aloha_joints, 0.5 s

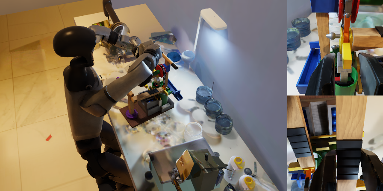R joints -135 -32 111 19 30 -46 60, 250 33 185, 2 14 -99, -18 97 14, 22. L joints -76 79 -88 6 -86 -19 -54, 305 78 173, 19 -96 -20, -98 -19 0, 22. Camera -43 -771 1028, 22 63 -75, 94 -33 0
[-1.331, 1.374, -1.534, 0.105, -1.499, -0.329, -0.937, 0.27, -2.352, -0.561, 1.944, 0.326, 0.515, -0.797, 1.040, 0.27]

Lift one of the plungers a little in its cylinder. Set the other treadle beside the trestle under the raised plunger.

[-1.321, 1.421, -1.533, 0.133, -1.522, -0.343, -1.015, 0.27, -2.352, -0.561, 1.944, 0.326, 0.514, -0.797, 1.040, 0.00]
